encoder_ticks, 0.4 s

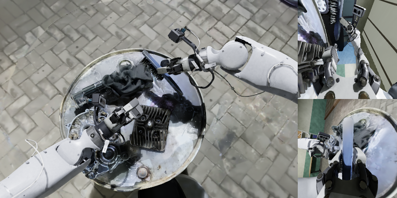R joints 19 -42 -32 -75 51 -24 35, 554 -144 134, 32 82 -48, 46 -58 -67, 32. L joints 169 55 -136 -97 -90 -49 -11, 447 -21 166, 34 -94 8, 1 9 100, 57. Camera 277 -7 765, 28 -9 -96, -32 -95 -1
2265,1571,1684,1189,2623,1771,2445,32,3966,2671,500,946,1021,1493,1923,57

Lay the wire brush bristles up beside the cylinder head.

2212,1631,1725,1100,2739,1815,2352,0,3971,2696,492,965,1013,1496,1931,58
